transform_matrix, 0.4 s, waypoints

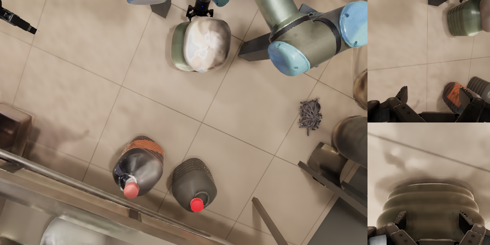R -11 66 111, -59 -17 -79, 29 -96 -1, 87. L -402 621 637, -18 -41 -89, 1 -91 42, 87. Camera -314 85 1531, -18 -14 -97, 43 -90 5
right matrix: 0.757 0.285 -0.587 -0.011 0.231 -0.958 -0.168 0.066 -0.611 -0.009 -0.792 0.111; gripper: 0.087
left matrix: 0.984 0.006 -0.178 -0.402 -0.069 -0.910 -0.410 0.621 -0.165 0.415 -0.895 0.637; gripper: 0.087

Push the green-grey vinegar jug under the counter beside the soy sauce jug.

right matrix: 0.757 0.285 -0.588 -0.024 0.232 -0.959 -0.166 0.062 -0.611 -0.011 -0.792 0.112; gripper: 0.088
left matrix: 0.984 0.006 -0.178 -0.402 -0.068 -0.910 -0.410 0.621 -0.165 0.415 -0.895 0.637
